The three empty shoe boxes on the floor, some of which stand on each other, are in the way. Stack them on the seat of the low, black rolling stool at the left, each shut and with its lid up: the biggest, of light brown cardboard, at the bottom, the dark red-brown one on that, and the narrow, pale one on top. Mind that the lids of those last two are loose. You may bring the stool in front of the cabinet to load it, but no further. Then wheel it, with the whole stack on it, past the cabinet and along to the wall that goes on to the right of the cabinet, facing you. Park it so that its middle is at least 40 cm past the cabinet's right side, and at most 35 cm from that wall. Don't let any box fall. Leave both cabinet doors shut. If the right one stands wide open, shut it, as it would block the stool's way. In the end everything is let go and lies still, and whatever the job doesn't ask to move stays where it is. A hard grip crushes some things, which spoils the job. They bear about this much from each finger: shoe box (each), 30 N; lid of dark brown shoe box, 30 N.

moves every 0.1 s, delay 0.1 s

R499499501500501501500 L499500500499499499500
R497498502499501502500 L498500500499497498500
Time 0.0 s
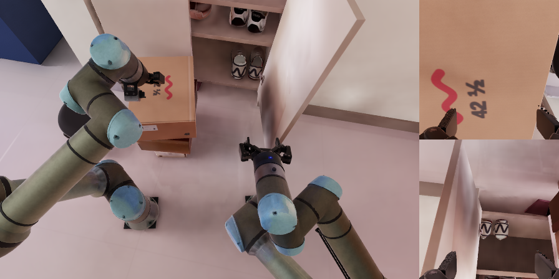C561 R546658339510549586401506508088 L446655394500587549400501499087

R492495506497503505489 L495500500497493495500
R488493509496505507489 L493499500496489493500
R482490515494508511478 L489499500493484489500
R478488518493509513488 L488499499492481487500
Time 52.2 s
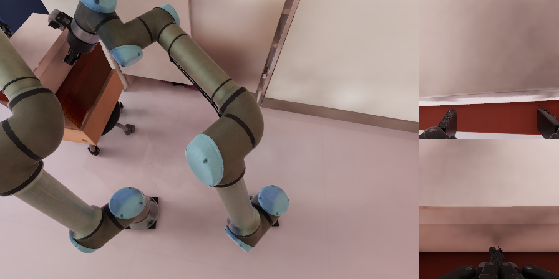C561 R385640402434574511516500599001 L335641411542587525485535407088

R543536494500501502521 L483494486
R534545494501500502509 L488495489
R521561495501500504515 L495498494
R514566496501501504507 L498500498
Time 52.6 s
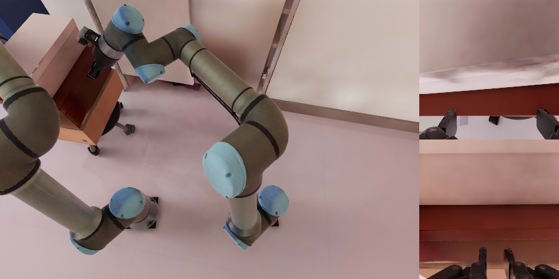C561 R399656400432573512517500599023 L330639407542587526485535407088

R508572497501501505513 L500501500
R508571496501501504507
R508572497501501504512
R508574497500502504506
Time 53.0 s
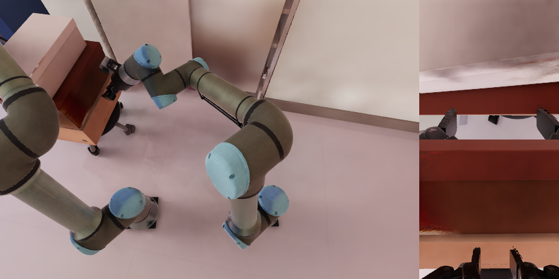C561 R401682399428568514518499598036 L330639407542587525485535407088

R507574497500502505512
R508574497501501505507
R507574497501501504513
R508574497501501504507
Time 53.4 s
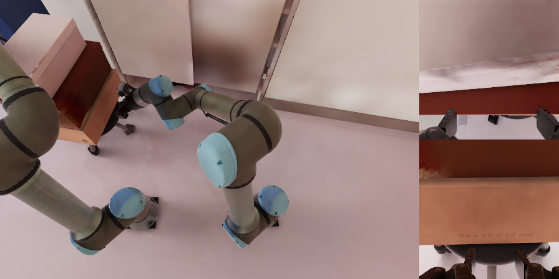C561 R404708398425564516520499598049 L330639407542587525485534407088

R507566497500501503511
R507558497500501503500
R504540498500501502505
R503528499
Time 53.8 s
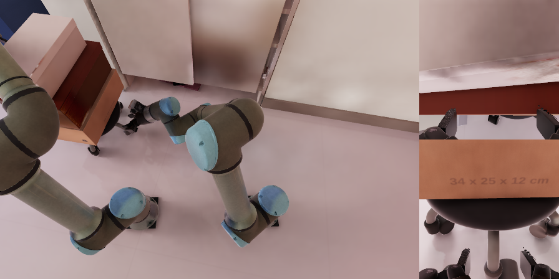C561 R406730397422561517521500598060 L330639407542587525485534407088

R501512500
R501506500
hold
hold
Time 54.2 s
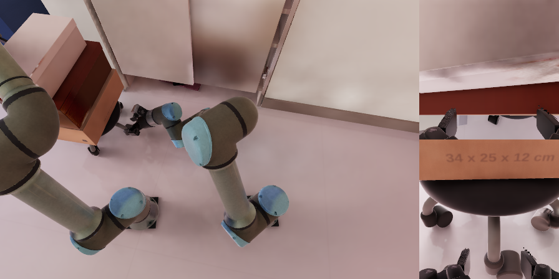C561 R406733397422561517521500598060 L330639407542587525485534407088

R496505501
R491508503
R482515505
R478518508
R476520508
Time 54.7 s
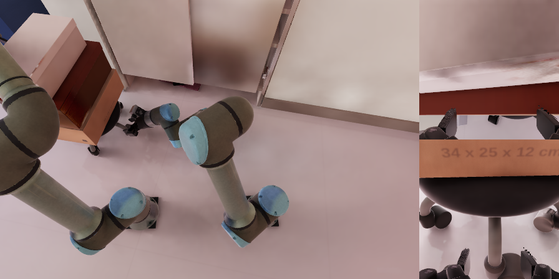C561 R401737398422560517521500598060 L330639407542587525485534407088

R478518507
R481515505
R483514505
R489509504500500500490
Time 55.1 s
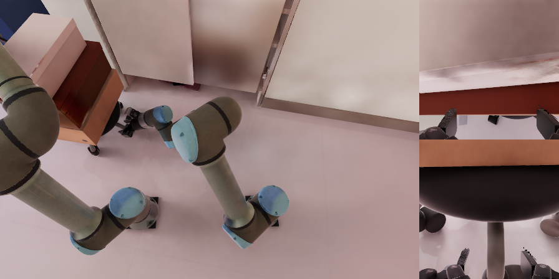C561 R394742400422560517521500598060 L330639407542587525485534407088

R493506502500500500490
R498502501500500500464
R498501501500500500473
R499501501500500500460
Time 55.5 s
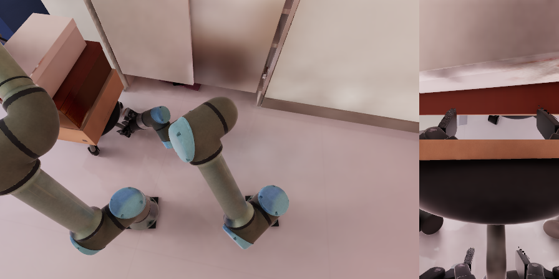C561 R392744400422560516521500598032 L330639407542587525485534407088

R499501501500501500468
R500501500500501500476
R500501500501501500478
R501501501501500500478
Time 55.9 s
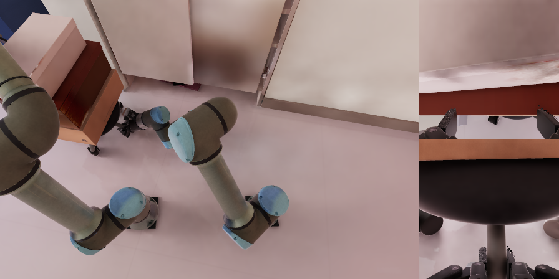C561 R392744400422560517521501598022 L330639407542587525485534407088

R500501501501500500478
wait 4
R504499500
R507498500
R514498499 L500501500499501500500
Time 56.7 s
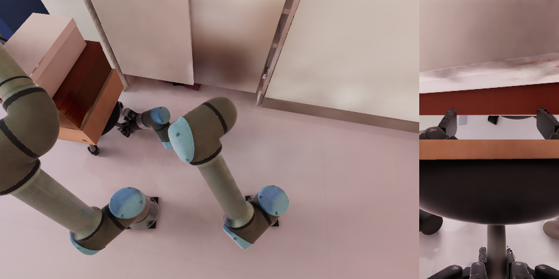C561 R393744400422560517521500598022 L330639407542587525485534407088

R518497498 L500501499
R526496497 L500502499498501499500
R531496498 L501503499498500498500
R537495498 L501503498498500497500
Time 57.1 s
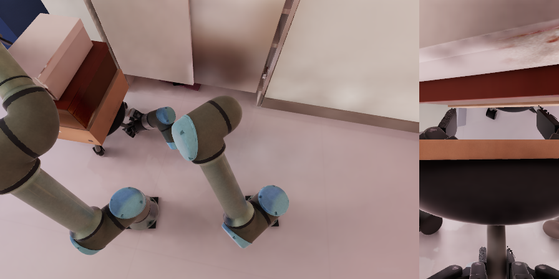C561 R402744400422561517522500598022 L331639406543587523484533407088

R540495498 L501503498498501497500
R543495497 L501503498497501497500
R544495497 L501504498497501497500
R544495497 L502505497496501496500
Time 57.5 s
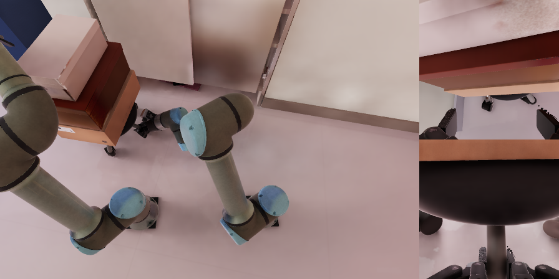C561 R417744399422561517522500598022 L331640406547586520485531406088

R544495498 L502505497496501496500
R543495498 L502505496496501495500
R544495498 L502505496496501495500
R543495498 L503506496496501495500
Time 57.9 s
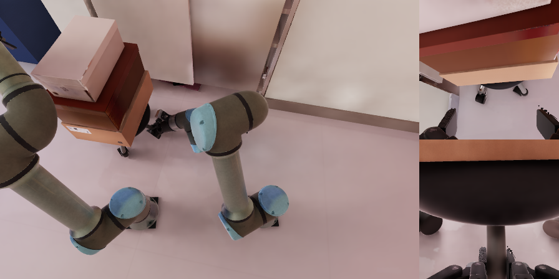C561 R433744398423561517522500598022 L332642404552584516485527405088

R544495498 L503507497496501496500
R543495498 L507510497496501496500
R544495498 L511512498495502495500
R543495498 L518516499495502495500
